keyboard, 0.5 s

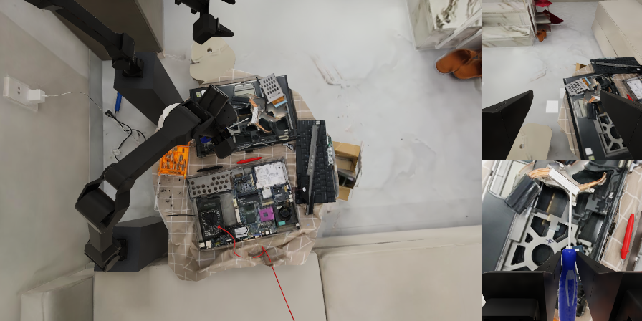R -56 781 222, 32 93 18, 47 0 -88, 15. L -27 564 450, 75 66 -2, -3 0 -100, 86. Camera 849, 0 99 15, 100 0 0

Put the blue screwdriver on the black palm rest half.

R> a10 f11 w39 k1 e8 j1 x15
